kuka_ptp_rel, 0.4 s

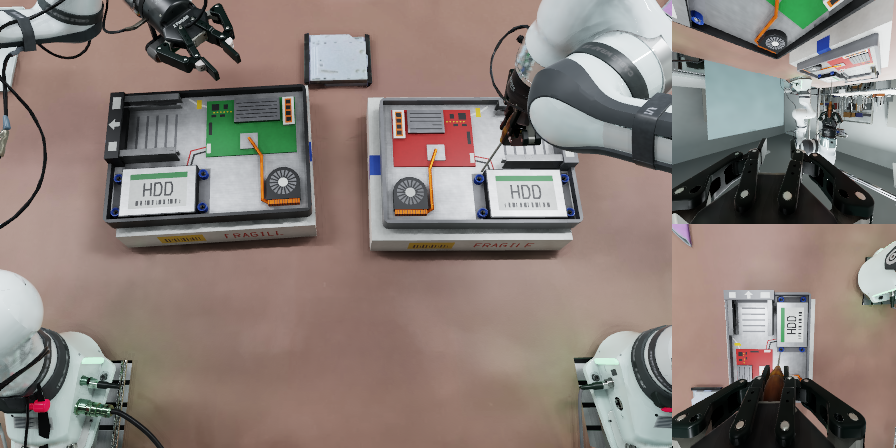R joints 27 -18 9 -140 2 123 124, 356 -263 273, 0 -1 -100, -100 -3 0, 24. L joints 31 51 -54 -93 -36 83 -61, 455 203 328, -71 -71 -4, 71 -71 0, 40. Camera -95 19 1042, 35 0 -94, 0 -100 0

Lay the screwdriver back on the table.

R: PTP_REL {A1 -1.73, A2 -0.09, A3 1.62, A4 -0.12, A5 0.60, A6 0.09, A7 -0.48}
R: GRIP(0.0)
L: GRIP(39.5)
